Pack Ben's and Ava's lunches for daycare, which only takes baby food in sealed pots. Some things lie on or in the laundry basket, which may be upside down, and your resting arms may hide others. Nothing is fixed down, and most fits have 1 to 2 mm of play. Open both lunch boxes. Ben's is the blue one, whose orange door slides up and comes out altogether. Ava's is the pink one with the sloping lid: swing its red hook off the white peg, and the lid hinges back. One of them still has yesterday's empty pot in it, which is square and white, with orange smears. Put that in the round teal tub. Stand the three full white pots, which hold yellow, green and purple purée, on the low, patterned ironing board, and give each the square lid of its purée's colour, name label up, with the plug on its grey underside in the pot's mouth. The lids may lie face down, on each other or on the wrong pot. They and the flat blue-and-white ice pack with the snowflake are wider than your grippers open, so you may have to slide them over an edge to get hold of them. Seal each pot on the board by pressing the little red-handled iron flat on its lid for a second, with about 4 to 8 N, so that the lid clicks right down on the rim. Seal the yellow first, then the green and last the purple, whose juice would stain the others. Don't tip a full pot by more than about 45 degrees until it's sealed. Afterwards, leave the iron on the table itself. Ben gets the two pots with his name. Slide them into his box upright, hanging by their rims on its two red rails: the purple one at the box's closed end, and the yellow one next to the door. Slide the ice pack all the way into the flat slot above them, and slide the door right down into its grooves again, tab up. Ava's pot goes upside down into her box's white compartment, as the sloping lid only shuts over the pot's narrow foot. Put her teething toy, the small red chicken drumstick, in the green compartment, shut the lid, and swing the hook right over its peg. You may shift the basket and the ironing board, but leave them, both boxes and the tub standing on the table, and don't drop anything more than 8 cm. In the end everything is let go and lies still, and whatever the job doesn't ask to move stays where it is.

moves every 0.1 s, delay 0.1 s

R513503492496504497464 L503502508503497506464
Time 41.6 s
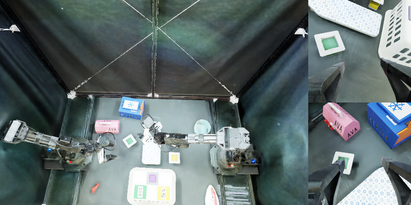C565 R486776336434561543563514576060 L455784306581558506525473407060

R525506484491509494464 L507505515507494511464
R522501485492508496477 L509502514505493509477
R524499483491509496495 L509500514504493510495
R530501483490511495500 L510500516505492513500
R523499488492508496500 L509499513503494510500
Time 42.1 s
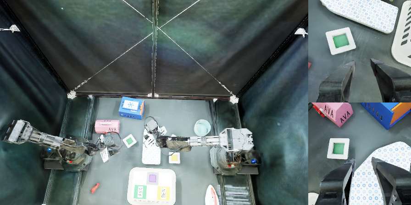C565 R496781329446573543574517565025 L456788312568571518536489408025

R524500485491509496500 L508500513502493511500
R528502484490511495500 L510500515502492513500
R522501486492508496500 L509499512501493510500
R523501485491509496500 L509498513500493511500
R529503483489512494500 L510499515499493513500
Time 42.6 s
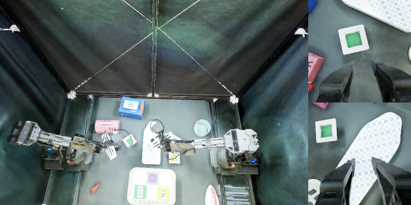C565 R506783323458582539583518552025 L458790317551582526545500411025

R522501487492509496500 L508498512499494510500
R523503485492509495500 L509498513497493510500
R528504483490511494500 L510499514496493512500
R522502487492509496500 L508498512496494509500
R523502485491509496500 L508498513494494509500
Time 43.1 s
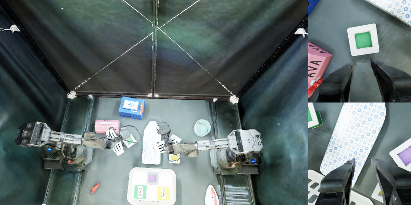C565 R518786316473591532592515536025 L459792323530591527552508415025

R529505483489511494500 L509499515492494512500
R523503486492509496500 L509497513494494508500
R524503485492509495500 L509498512492494508500
R528506482490511494500 L510498513489495509500
R522504486492509495500 L509497512491495506500
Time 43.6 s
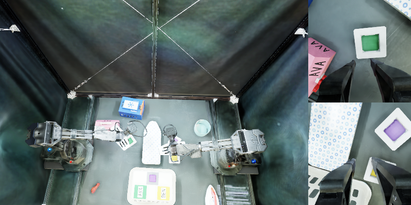C565 R529789309485596522597511520025 L461794328511598517555508417025

R522504487492509496500 L508496512491495504500
R523505487491510495500 L508496509490497504500
R523505487491510495500 L508495510489497504500
R514503493495507497500 L507494508493497502500
R511501495496505498500 L506493504497498499500
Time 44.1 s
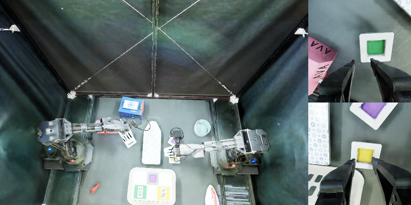C565 R537791304494599513600505508025 L462795332501600504559503419025

R511502494496505498500 L506493501
R511502494496505497500 L506493501
R510502495496505498500 L506492502501499497500
R508501496496505498500 L506492502501500497500
R507501497497504499500 L504494501
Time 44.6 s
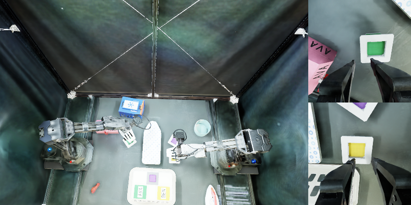C565 R542793300498600507600502502025 L463795332501600502559501419025

R507502497497504498500 L502495500
R508502497497504498500 L502496501
R506501499498504499500 L502497501
R504500501 L501499500
R501499502
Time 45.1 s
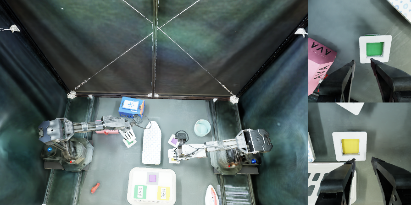C565 R544794299501600503600499499025 L464794332502600503559501419025

R500499502
R500500503
R500499503
R501500502
hold
hold
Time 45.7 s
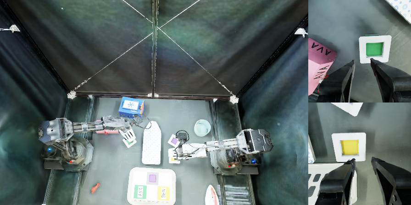C565 R544793299501600503600499497025 L464793332502600503559501419025

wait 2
R501513501500500499500
R501527502
R501529502
R501526502
R501521501
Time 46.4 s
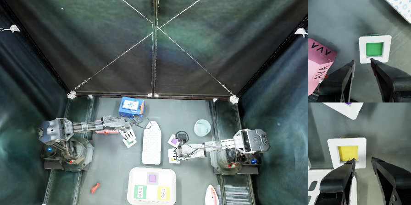C565 R545801300501600503600499497025 L464793332502600503559501419025

R500519501
R501513501
R501507501
R500502501500499499490
R500500501500499500490
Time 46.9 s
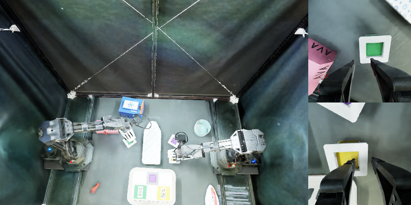C565 R544805300500600503600500497023 L464793332502600503559501419025

R500500501500500500479
R499500500500499500484
R500500500500499500487
R500500500500499500487
R500500500500499500487
R497488500
R495475500500500501490
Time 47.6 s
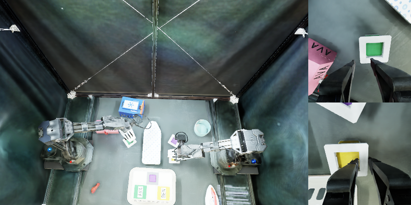C565 R545804300501600503600499497014 L464793332502600503559501419025

R496467500
R497465500500500502490
R497476500
R495487500
R494493500
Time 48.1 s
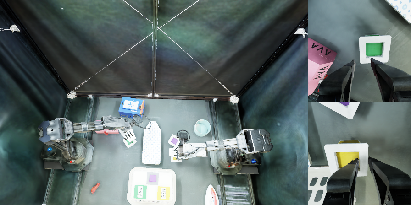C565 R546795300502600503600498496014 L464793332502600503559501419025

R494495500
R494495500
R494495500
R496496499
R497497500
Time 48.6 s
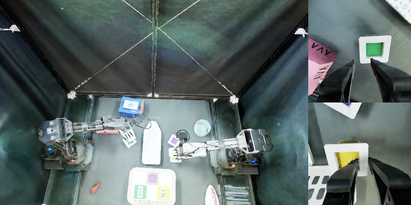C565 R545794300501600503600499497014 L464793332502600503559501419025

hold
hold
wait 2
R485497502
R470495504500500499490
R462496506
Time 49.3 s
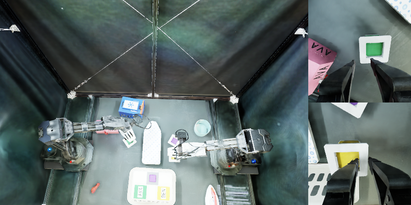C565 R540792300499600503600501497014 L464793332502600503559501419025

R473499505
R473500505
R468502505500500498490
R464503506
R472503505500501497490
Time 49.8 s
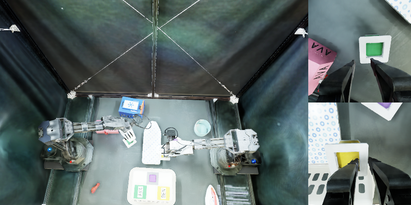C565 R525791303501600503600499497014 L464793332502600503559501419025

R476502504
R479502504
R481502503
R483502503
R486502502
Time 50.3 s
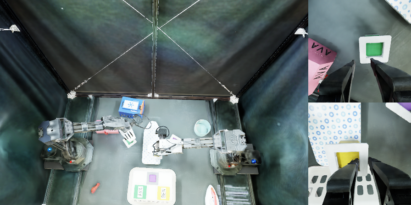C565 R515791304502600503600498496014 L464793332502600503559501419025

R489502502
R491502502
R492502502
R492502502
R491501502
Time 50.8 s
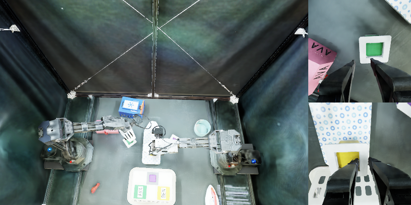C565 R511791305503600503600498496014 L464793332502600503559501419025

R494501501
R498501500
R500502500
hold
hold
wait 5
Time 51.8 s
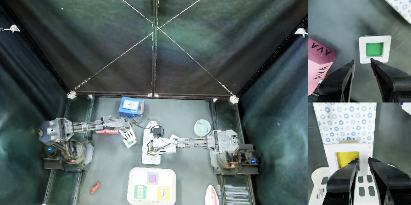C565 R510791305503600503600497496014 L464793332502600503559501419025

hold
R501504500
R502509500500500499490
R504511500
R505512500
R505511500
R505512500
R505509500
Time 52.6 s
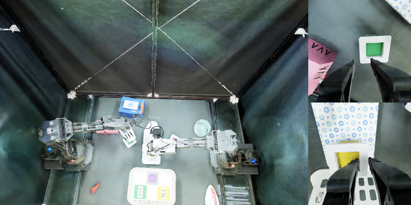C565 R509795305503600503600498496014 L464793332502600503559501419025

R505507500
R502503500
R501501500500501500490
R500501500500501500514
R500501500500500500512
R501501500500500500509
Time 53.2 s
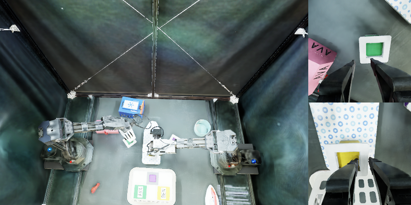C565 R510795305503600503600497496024 L464793332502600503559501419025

hold
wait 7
L498512499499499501500
L497525499
L496530498
L495528498
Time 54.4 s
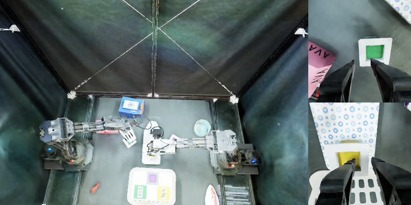C565 R509795305502600503600498496024 L464798332503600503559500419025

L496523498
L496521499
L496515499
L496510499
L497505499499499501490
